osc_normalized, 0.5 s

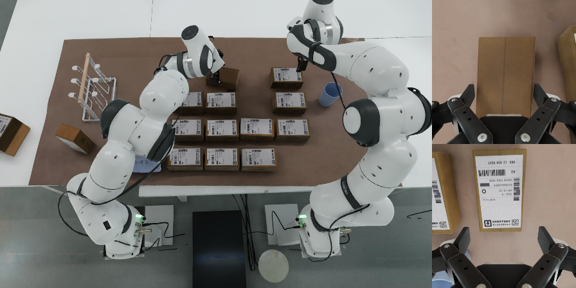R 645 -351 132, 2 -3 -100, 100 -3 2, 88. L 647 -11 58, 14 -34 -93, -97 16 -20, 88. Camera -140 10 1135, 37 1 -93, -1 -100 -1

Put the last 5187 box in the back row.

[-0.003, 0.004, 0.002, 0.005, 0.009, 0.002, -1.00, 0.016, -0.024, -0.063, 0.029, 0.157, -0.054, -0.99]
